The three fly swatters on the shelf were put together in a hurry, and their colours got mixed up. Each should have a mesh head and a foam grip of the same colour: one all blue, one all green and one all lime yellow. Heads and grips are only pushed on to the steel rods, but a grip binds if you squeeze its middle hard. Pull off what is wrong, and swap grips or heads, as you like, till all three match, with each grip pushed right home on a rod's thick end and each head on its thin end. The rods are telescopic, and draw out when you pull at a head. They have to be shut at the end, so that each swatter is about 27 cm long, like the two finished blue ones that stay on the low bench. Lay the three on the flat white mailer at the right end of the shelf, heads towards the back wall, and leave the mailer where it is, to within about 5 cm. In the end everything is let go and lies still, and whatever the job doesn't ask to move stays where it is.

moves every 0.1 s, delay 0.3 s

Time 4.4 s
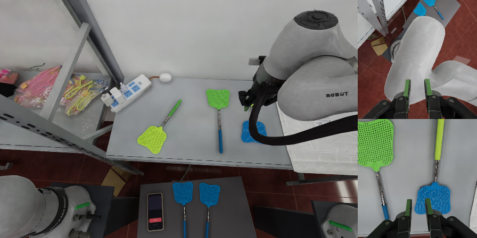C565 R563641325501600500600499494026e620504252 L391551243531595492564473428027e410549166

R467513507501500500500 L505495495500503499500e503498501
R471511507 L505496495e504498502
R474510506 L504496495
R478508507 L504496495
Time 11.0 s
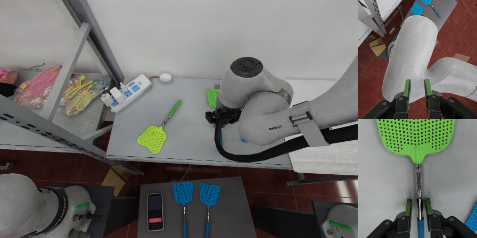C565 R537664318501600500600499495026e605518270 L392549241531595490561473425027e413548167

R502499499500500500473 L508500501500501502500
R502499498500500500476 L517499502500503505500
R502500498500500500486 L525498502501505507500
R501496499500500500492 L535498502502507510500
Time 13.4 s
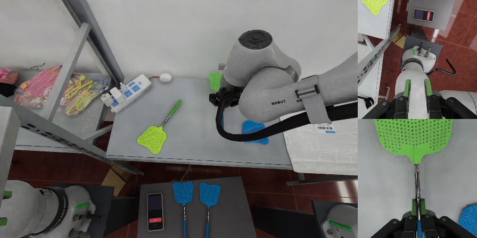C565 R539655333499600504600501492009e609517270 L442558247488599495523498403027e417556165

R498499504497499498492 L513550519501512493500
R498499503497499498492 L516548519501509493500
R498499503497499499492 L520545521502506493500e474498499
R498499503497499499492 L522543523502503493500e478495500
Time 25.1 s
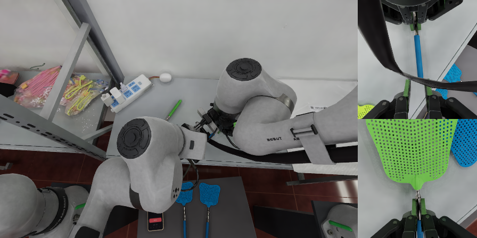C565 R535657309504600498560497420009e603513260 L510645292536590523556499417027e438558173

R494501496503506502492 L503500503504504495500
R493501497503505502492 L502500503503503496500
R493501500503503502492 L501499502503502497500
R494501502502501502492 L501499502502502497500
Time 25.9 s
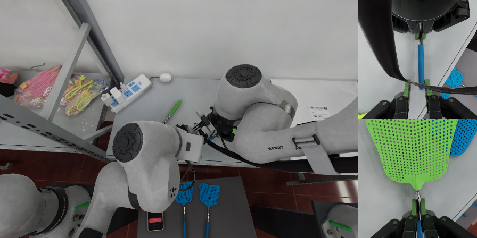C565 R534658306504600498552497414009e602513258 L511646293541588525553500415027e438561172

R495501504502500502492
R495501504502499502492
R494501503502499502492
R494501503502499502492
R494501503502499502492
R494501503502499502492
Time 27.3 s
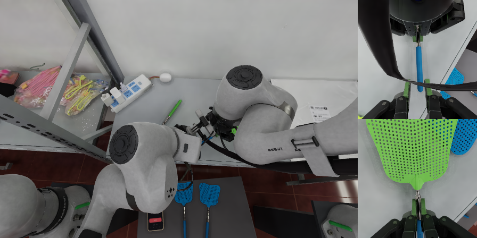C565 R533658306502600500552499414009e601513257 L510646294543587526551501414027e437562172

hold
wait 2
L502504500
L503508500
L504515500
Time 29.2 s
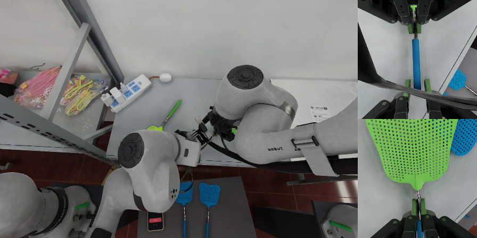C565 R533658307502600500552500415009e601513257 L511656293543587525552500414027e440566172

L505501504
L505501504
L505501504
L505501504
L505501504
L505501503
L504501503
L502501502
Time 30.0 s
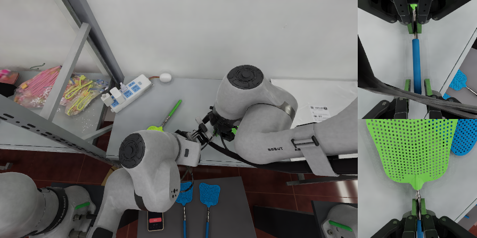C565 R533658307502600500552500415009e601513257 L511657293543587526552500414027e440567172

hold
hold
hold
hold
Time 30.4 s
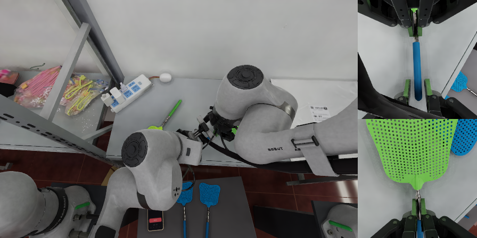C565 R533658307502600500552500415009e601513257 L512657294543587526552500414027e441567173

L500499499500500500474
L500499499500500500474
L500499499500500500477
L500499499500500500487
L500499499499500500488
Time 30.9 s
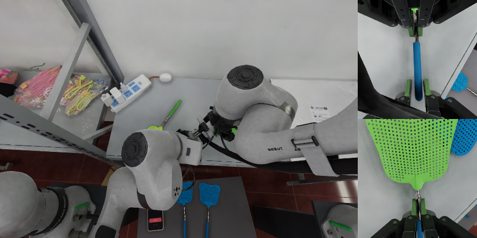C565 R533658307501600500552500415009e601513257 L512657294543587526552500414018e442567173

L500499499499500500488
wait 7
R502500501 L500500499
R504500502
R510499506 L500501499
R516498510
R523497514 L500502499
R529497517 L499502499
R534496520 L498502498
R539495522 L496502496
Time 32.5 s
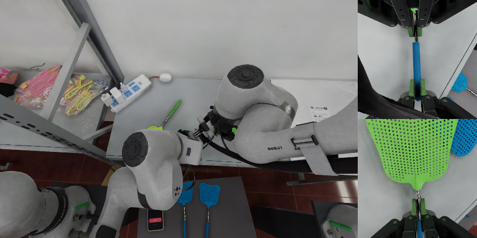C565 R533658307501600500552499415009e602513257 L513657294543587526552500414012e442567173

R544495524 L494503495
R548495526 L492503493
R549495526 L491504493
R550495526 L490505492
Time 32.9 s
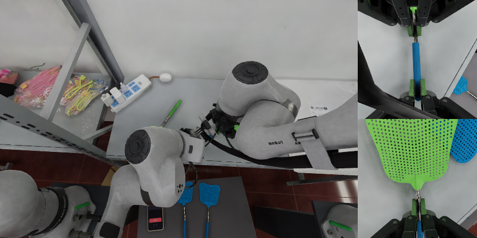C565 R536658309500600499553499415009e603512258 L514657295543586526552499415012e444567174

R550494526501502499491 L489506492
R548494525501502499491 L488506492
R543493522502502499491 L488507492
R539493520502502499491 L487507492
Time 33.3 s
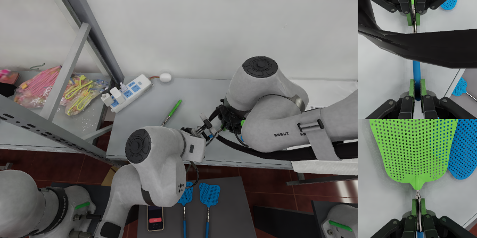C565 R542659313500600499554499416009e605512259 L515656296544586526552499415012e444567175

R535492517502502499492 L487507492
R527492512 L488506492
R519491507 L490505492
R515491504 L491504492
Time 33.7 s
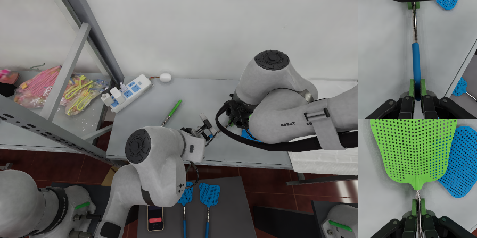C565 R549659318501600499553499415009e607512260 L515656296544586526552499415012e444567175

R514491504 L493504493
R515491505 L495502495
R514491504 L497501497
R512492502 L498501499
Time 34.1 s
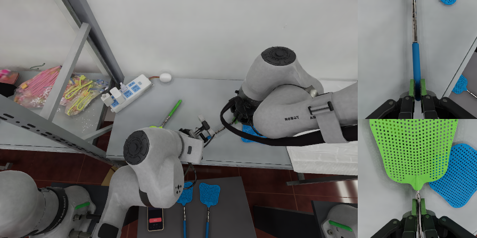C565 R555659321501600499552498414008e608511261 L513657295543586526552500415012e443567174

R510492501
R509492500
R509492500
R509492500
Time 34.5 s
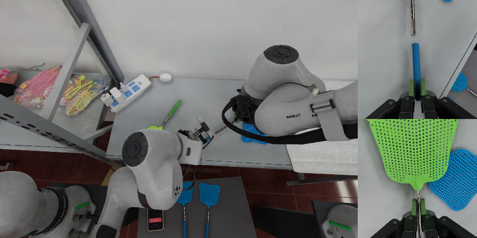C565 R556659322501600499552499415008e609511261 L512657294543587526552500414012e442567173

R509492500
R508492500
R506494500
R503496500
hold
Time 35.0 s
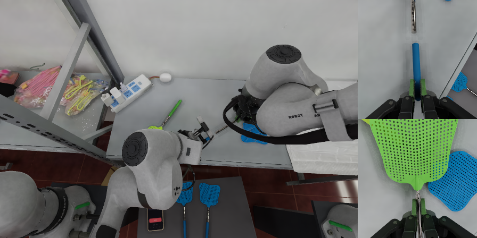C565 R557658322501600500552499414008e610511260 L512658294543587525552500414012e442567173

hold
hold
hold
R506498501500497500492 L500502500
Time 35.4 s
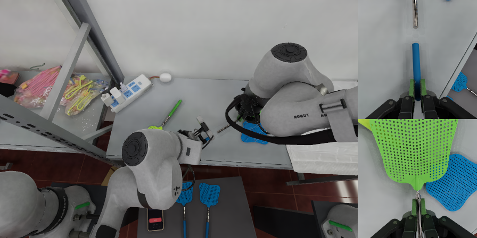C565 R558657322501600500552500414008e611509259 L512658294543587525552500414012e442567173

R513496502500494500492 L500505500
R526491505500489500492 L500508500
R536488506500484500492 L501510500
R536487505500485500492 L502509501
R539489504500483500492 L504506503
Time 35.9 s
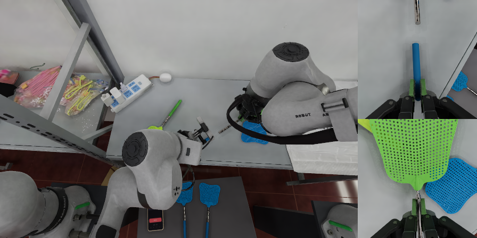C565 R560657322501600500554500416008e611509259 L512658294542587525551500414012e442567173

R541491503501481500492 L505504504
R536494501500483500492 L505503505
R538497502501482500492 L505503505
R540498503501481500492 L505502506
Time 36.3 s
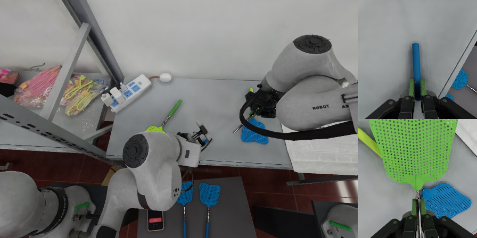C565 R572654325502600501568500426008e617507257 L511661292541588524551500414012e442568173

R536499504501482500492 L505502506
R539499505501481500492 L505502506502499499515
R541499507501480500492 L505502506502499498515
R537499506501482500492 L505502506502499498515
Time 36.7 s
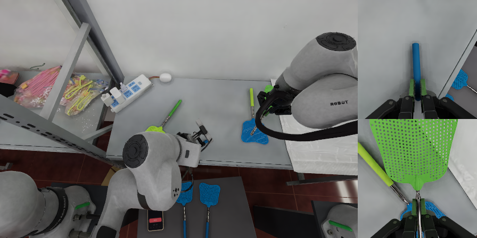C565 R584653326502600502580500440008e621505255 L511661292542588524551499414012e442568173

R540499507501482500492 L505498506502499498506
R542499507501481500492 L505493507
R537498506501483500492 L505491507
R539499507501482500492 L502481504
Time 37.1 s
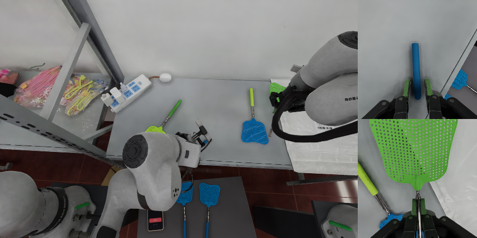C565 R596654328502600503590500457008e625504254 L511661292542588524551499414027e442568173

R540499507501481500492 L500472502
R535499507501484501492 L498470500
R528503506501487501492 L492470493
R520506505501491501492 L488473488
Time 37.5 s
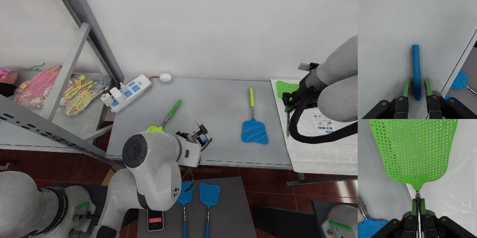C565 R608654330502600503597499475008e628504253 L511660293543587525551499414027e441568173

R514508504501493501492 L486476486
R510510503500494501492 L486479487
R507510504500496501492 L490484490
R504512504 L492486493
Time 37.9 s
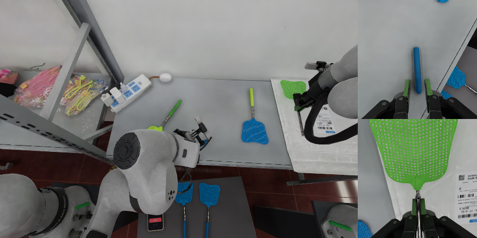C565 R618654331501600505599499489008e630503254 L510652291543586526550501413027e437564171

R501514505 L494488496499497500500
R500516504 L495488497500497500500
R500517505 L496489497500497500500
R500517505 L496489496
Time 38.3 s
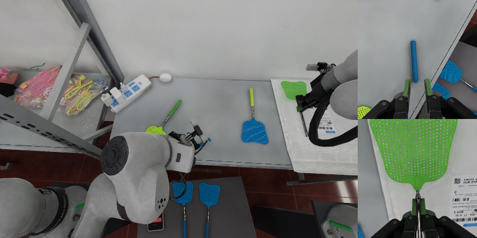C565 R620655331501600505600499494008e631504254 L507649288543587525549500413027e432561169

R500515505 L498491497500497499500
R500514506 L499492499500497499500
R500511506 L501493501500497499500
R500509507 L502493502500497499500
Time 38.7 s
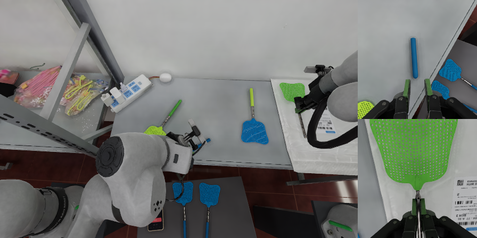C565 R620658331501600505600500494008e631505257 L505647287543587524550500413027e429560168

R500507507 L502493502501497499500
R500506507 L502493502
R500506507 L502493502e498493501
R500506507 L503493502e498493501
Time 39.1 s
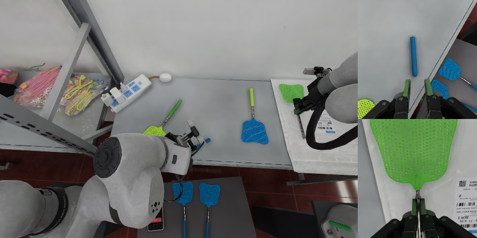C565 R620660330501600505600500494008e631505258 L504647286543587524550500413027e428559168

R500506507 L503493502
R500505507 L503493502
R499504506 L503493502
R498503504 L503493502
R498501503 L503494501
R498500502 L503496500
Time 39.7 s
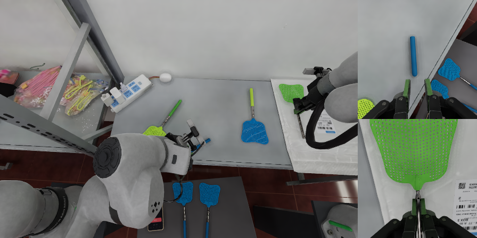C565 R621661331501600505600500493008e631506260 L504647286543587524550500413027e428559168

R498500501 L502498500
R498500501 L502499500
R498500501
R498500501
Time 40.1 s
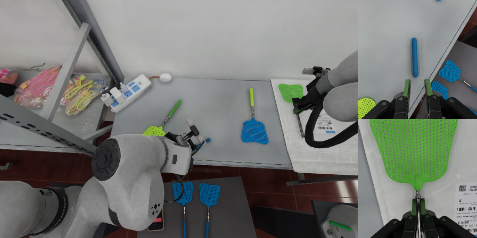C565 R621662332501600505600500493008e631507261 L504646287543587526552500414027e428558168

R498500501
R498500501
R498500501
R498500501
R498500500
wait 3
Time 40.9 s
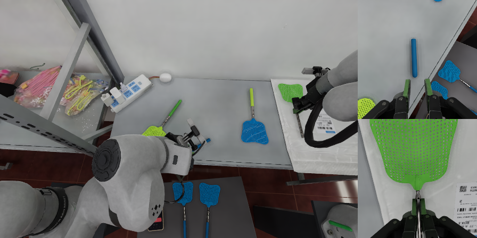C565 R620662332500600505600500493008e631507261 L505645286543587526552500414027e427557168

hold
R500499500500500500519
R500499500500500500519
R500499500500500500518
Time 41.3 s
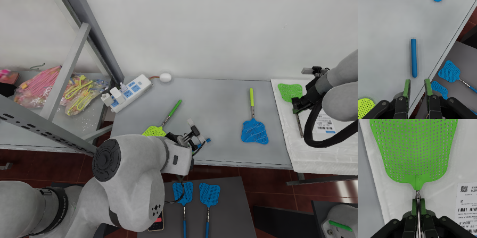C565 R620662332500600505600500493008e631507261 L505645286543587526552500414027e427557168

R500500500500500500510
hold
hold
hold
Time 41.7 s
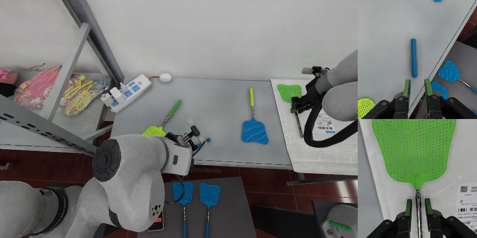C565 R620662332500600505600500493027e631507261 L505645286543587526552500414027e428557168

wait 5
R500497499
R500493499
R500486499
R500479499
R500472498
R500467496
R500469494
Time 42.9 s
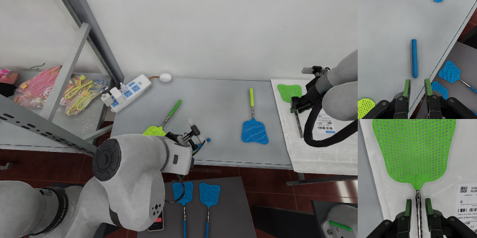C565 R620661333500600506600500493027e631506260 L505645287543586526552500415027e428557168

R500472493
R500480491498484498500
R499487490498468497500
R499491490497449496500
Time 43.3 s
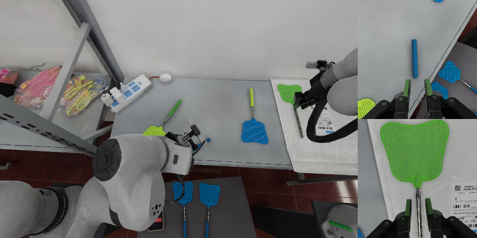C565 R620655334500600507600500493027e631504256 L505645287543586526552500415027e428558168

R500493489497436496500
R502494490498428495500
R504493491498424495500
R504493491498422495500
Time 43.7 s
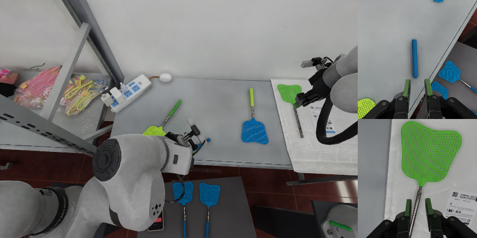C565 R620653335500600507598499518027e631503253 L505645287543586526552500415027e428558168

R504493491498421495500
R504493491498420495500
R504493491498420495500
R505493491499419494500
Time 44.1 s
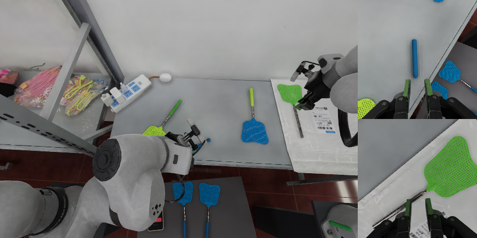C565 R619653334500600506553495584027e631503253 L505645287543586526552500415027e428558168

R505493491499418494500
R505493491499425495500
R505493491499432495500
R502493492499453496500
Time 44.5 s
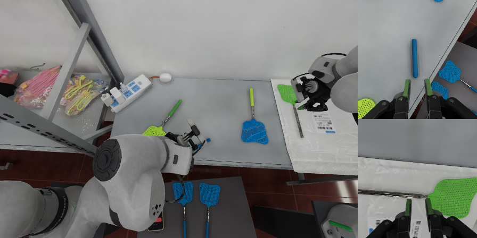C565 R619653334499600506478494597027e632503253 L505645287543586526552500415027e428558168

R498493492499472497500
R487493492498482497500
R478494493498485497500
R467494494497484497500
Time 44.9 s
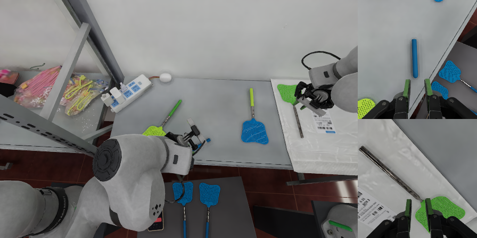C565 R619653334498600506427495568027e632503253 L505645287543586526552500415027e428558168

R459495496497483498500
R463495498497485498500
R462498499497485498500
R461500500497484497500
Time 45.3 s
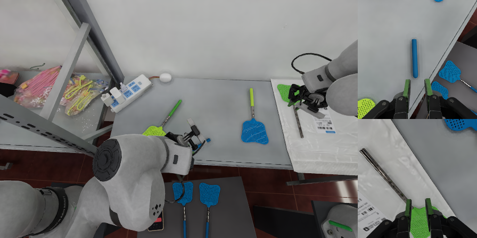C565 R613653333498600506417496555027e631503253 L505645287543586526552500415027e428558168

R461501500497484497500
R459501501497484498500
R462501501496485498500
R467501502497486498500
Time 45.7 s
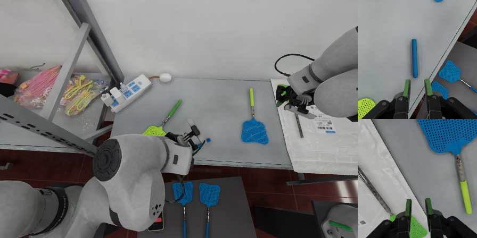C565 R598651333498600504408496540027e628504254 L505645287543587526552500415027e428558168

R476501502497489497500
R480501502497491497500
R484500501497493497500
R486500501498493498500
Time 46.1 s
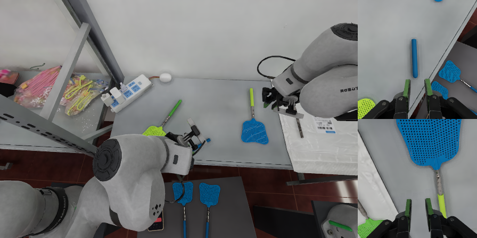C565 R586652333497600503404497526027e626505257 L505645287543587526552500415027e428558168

R489499501498494498500
R491499500498495497500
R494499500498496497500
R494499500498496497500
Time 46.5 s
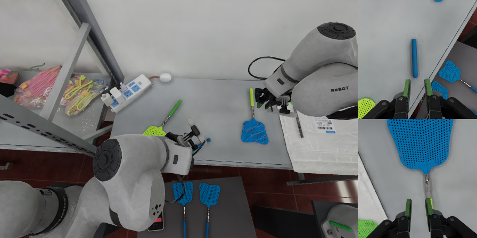C565 R581652334498600502402497520027e624507260 L505645287543587526552500415027e428558168

R493499500498496497500
R494498500499496498500
R496498500499497498500
R499498499499498498500
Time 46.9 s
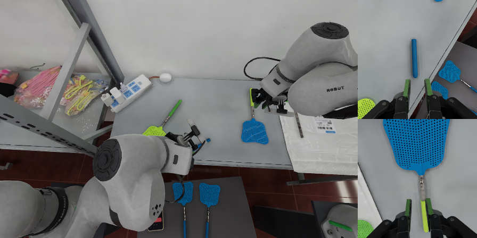C565 R578653334498600501401498516027e624507261 L505645287543587526552500415027e428558168

R501498499499498497500
R501498499499499497500
R501498499499499497500
R502498500
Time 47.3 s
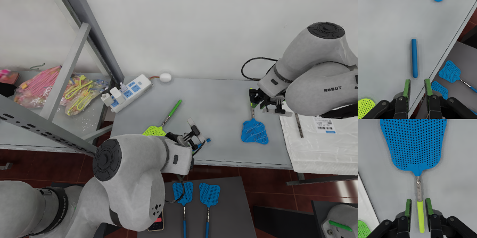C565 R576653334498600501401497514027e623508261 L505645287543587526552500415027e428558168

R502498500
R503498500
R503498499
R503498499
R503498499
R503498499
R503498499
R502498500
R501498500
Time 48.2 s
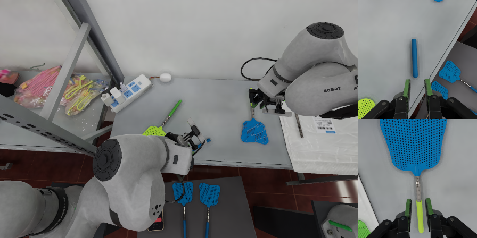C565 R576653334498600501401498513027e623508262 L505645287543587526552500415027e428558168

hold
hold
hold
hold
